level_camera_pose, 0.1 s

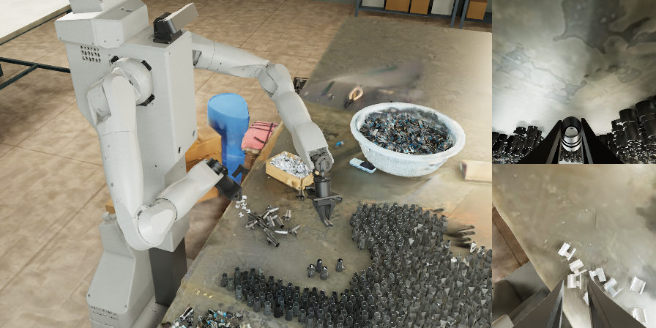R -33 1279 1635, 44 85 31, 59 -1 -81, 24. L 290 1253 1472, 10 90 -43, 95 3 30, 19. Camera 1310, 0 56 83, 100 0 0
R492820659544585531559499419024 L572813618510590457595503530019

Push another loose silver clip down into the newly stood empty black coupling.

R492822660543585531559500419024 L573809617504585448593516534015
